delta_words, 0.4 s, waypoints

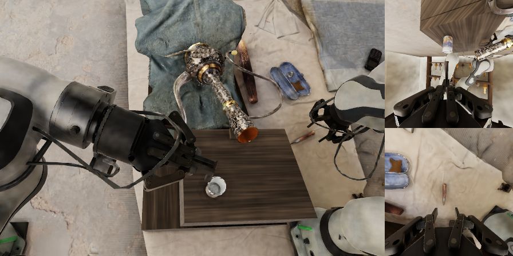R 467 779 314, -12 99 -10, 53 -2 -85, 52. L 61 417 104, 94 18 -29, 28 4 96, 6. Camera 885, 8 92 37, 100 -9 0

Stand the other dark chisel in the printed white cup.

R left 2 down 18 away 13 cw 5 tipleft 3 close 1 L right 10 up 3 near 5 tipnear 1 cw 2 tipright 1 close 6
